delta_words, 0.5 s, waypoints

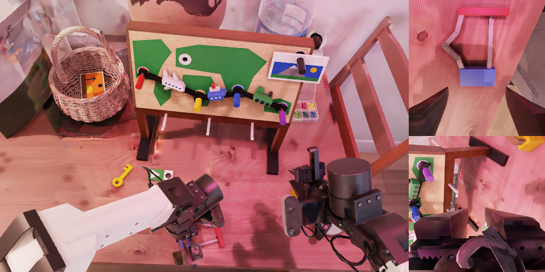R 203 634 292, -26 68 68, 15 73 -67, 23. L -26 800 211, 3 100 -1, 28 -1 -96, 67. Camera 849, 3 85 52, 100 -3 0

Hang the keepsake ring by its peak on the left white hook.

R right 0 tipaway 0 open 2 L down 37 near 1 tipaway 0 open 1
